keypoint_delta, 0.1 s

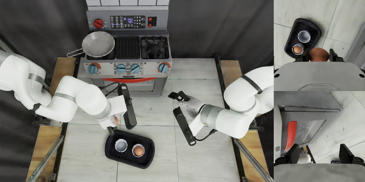R 171 724 289, -53 65 54, 46 76 -46, 81. L -103 757 209, 12 99 2, -25 1 97, 51. Camera 984, 1 90 43, 100 -1 0

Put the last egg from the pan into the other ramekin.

R500500500498497502502503498 L510556465502498495500500510
